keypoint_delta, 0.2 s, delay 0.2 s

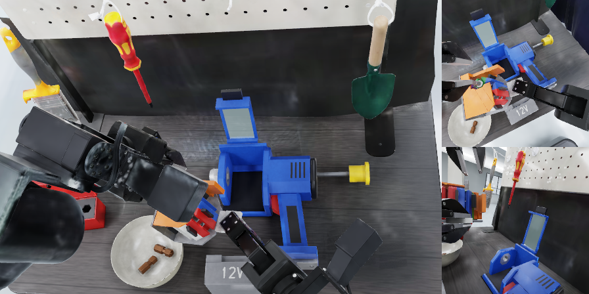R -115 691 292, -57 18 80, 27 96 -2, 7. L -188 602 336, 23 93 30, -48 37 -79, 22. Camera 856, -16 84 52, 98 19 0

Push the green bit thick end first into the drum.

R500500500503507500499493500 L499495531511500439502516459
